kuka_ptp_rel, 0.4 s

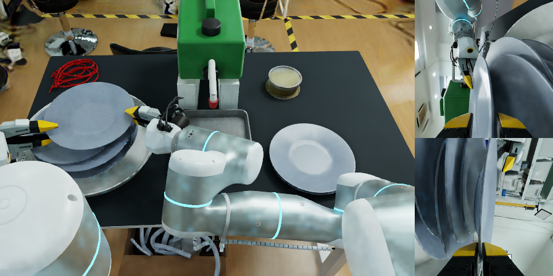R joints -14 56 -75 109 -16 126 -129, 727 232 131, 48 85 -20, 2 22 97, 4. L joints 88 102 43 99 4 25 129, 660 421 135, 39 -90 -22, -14 18 -97, 28. Camera 57 38 845, 63 -2 -78, -2 -100 1

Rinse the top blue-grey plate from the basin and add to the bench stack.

R: PTP_REL {A1 0.00, A2 -0.10, A3 -0.02, A4 0.08, A5 0.06, A6 0.13, A7 0.02}
R: GRIP(0.0)
L: PTP_REL {A1 -0.03, A2 0.06, A3 -0.05, A4 0.11, A5 0.14, A6 0.30, A7 0.02}
L: GRIP(0.0)
